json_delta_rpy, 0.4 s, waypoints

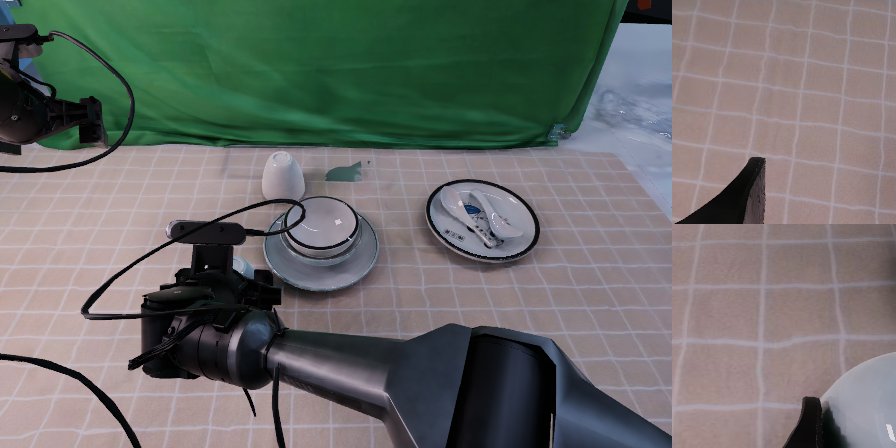R 344 156 42, 71 0 -70, 0 -100 0, 66. L 449 377 192, 57 9 -82, 18 -98 1, 97. Camera 14 31 518, 68 -2 -73, 1 -100 3

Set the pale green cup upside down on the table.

{"right": {"position": {"x": 0.0, "y": 0.4, "z": -0.2}, "rotation": {"roll": 0.1, "pitch": 0.0, "yaw": 0.1}, "grip": 0.90}, "left": {"grip": 1.00}}
